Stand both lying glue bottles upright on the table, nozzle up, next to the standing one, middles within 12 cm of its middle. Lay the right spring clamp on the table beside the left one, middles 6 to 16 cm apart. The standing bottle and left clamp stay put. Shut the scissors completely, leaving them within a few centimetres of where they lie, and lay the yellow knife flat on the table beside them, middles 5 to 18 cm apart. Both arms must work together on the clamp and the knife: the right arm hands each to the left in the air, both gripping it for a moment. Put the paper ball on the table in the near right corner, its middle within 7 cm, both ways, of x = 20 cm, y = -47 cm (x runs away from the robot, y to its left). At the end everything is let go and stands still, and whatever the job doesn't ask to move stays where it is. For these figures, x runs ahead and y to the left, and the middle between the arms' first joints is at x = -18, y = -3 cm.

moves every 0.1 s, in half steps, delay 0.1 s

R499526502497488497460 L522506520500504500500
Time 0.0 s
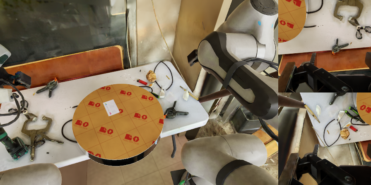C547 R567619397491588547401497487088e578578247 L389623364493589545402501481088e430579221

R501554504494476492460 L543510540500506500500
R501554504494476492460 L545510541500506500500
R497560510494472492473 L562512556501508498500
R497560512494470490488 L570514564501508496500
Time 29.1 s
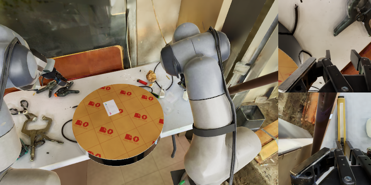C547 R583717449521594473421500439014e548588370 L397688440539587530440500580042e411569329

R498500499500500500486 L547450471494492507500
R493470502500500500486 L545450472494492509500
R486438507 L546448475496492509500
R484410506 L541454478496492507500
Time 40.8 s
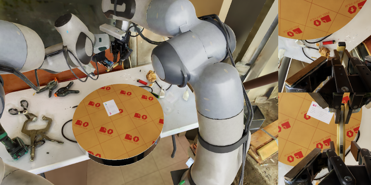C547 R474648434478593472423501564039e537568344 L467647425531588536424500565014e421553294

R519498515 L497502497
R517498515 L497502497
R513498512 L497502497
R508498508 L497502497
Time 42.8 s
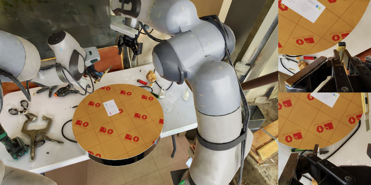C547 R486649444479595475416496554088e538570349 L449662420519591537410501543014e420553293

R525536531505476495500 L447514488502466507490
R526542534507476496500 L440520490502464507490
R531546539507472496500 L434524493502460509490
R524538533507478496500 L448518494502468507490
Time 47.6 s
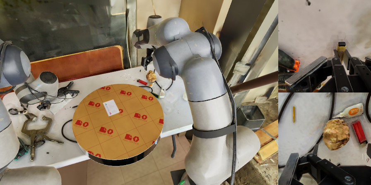C547 R524694479500600500417500445088e541587368 L366715415460589522449499414014e405572332

R504506501 L503502503
hold
R498496501
R498496501
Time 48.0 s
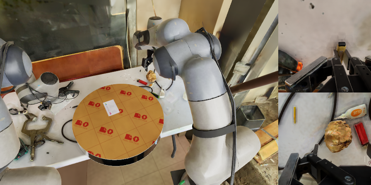C547 R525696479501600500417500444088e541588368 L367716416461589523449500414014e405572332

R498496501
R498496501
R500496500
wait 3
R501520498 L502496501500500500528
R501542498 L500494500500500500528
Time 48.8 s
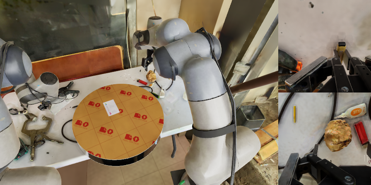C547 R524696480500600500417500444088e541588369 L367716416461589523449500414014e405572332

R500556500 L500490500500500500528
R500564500 L501486498500500500519
R502564501 L501478498500500500507
R500560500 L499468496
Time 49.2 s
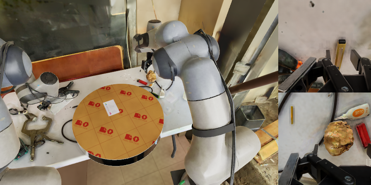C547 R524702479501600499417500444088e541591370 L367716416460589524449500414042e405572332

R500556500 L499458496499500498500
R500552500 L498452493
R499546502 L495450486495500497532
R499540502 L495452480495498497532
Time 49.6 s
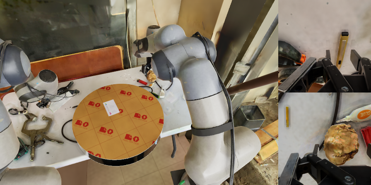C547 R525709479502600499417501444088e540594372 L366712419461588525448501415042e405571331

R498532501 L487458470490498491531
R498524501 L480460466487498488519
R495516503 L475462462485500486507
R497512503 L469462461485502486500
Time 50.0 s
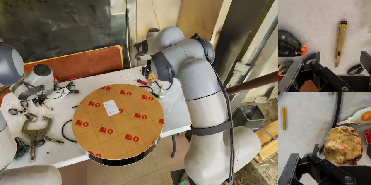C547 R525713479502600499417501444088e540596373 L364706419464590524448502414074e404568327

R497508503 L471466461486502484500
R497508503 L475468462486502484500
R497508503501500504460 L479478463484502483500
R497508503501500504460 L478484465484502481500
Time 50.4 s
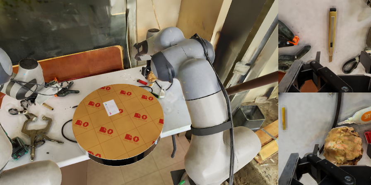C547 R525713479502600499417501444088e540596373 L357702417470593520448501415074e399566323

R497508503501500504460 L480490468484502481500
R496508501499502504460 L476492473486502482500
R496506499499502502460 L475494479486502482500
R496506499499500502460 L476496481487502480500
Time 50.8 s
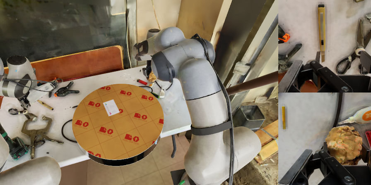C547 R525714479501600500417501444059e541596373 L352701414477596514448500415074e396566320

R496476499499500502460 L477500486487504480500
R497446497 L480506489487504480500
R497438495 L487510493488504482500
R506418477498504499490 L493514496490504483500
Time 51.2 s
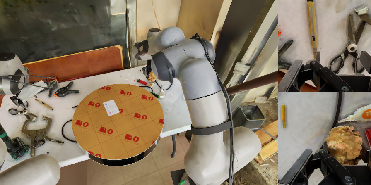C547 R524712480500600501417500444059e541595373 L347700411482598510448499415074e393566319

R515404458496506499490 L496516499491504481500
R524394440496508499490 L496516499491502481500
R524410440497508497490 L500512500492502481500
R529416423495510497490 L498512499494502482500
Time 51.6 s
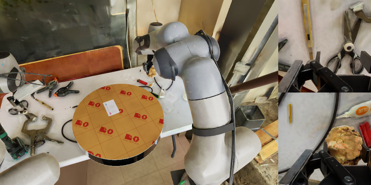C547 R525702480498600502417499445059e542590370 L343701411486599506447498415074e390568320

R532420411495512495490 L499512498492504481500
R536420402496514493490 L497512497492504481500
R531432413496514493490 L501510498494504482500
R539434407496514493490 L500510500494504482500
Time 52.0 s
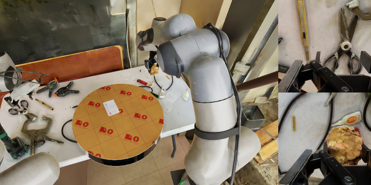C547 R527693473497600501415498448059e544581363 L340702410490599503447497415074e388569321

R546438403496516491490 L500512500493504480500
R557440395498516491490 L498512499493504480500
R549448409498514491490 L504510501495504480500
R552458406500514494490 L503512503495504480500
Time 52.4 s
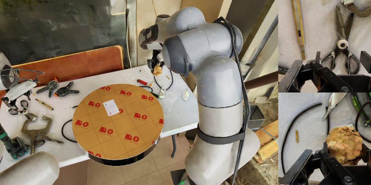C547 R532686464497600500412497453059e547572355 L337702409493600500447497415074e386571322

R557468403500516494490 L504512501495504478500
R564476397500518492490 L502512501495504478500
R555480411500516492490 L503508503497502481500
R555486411502516494490 L505508503497502481500
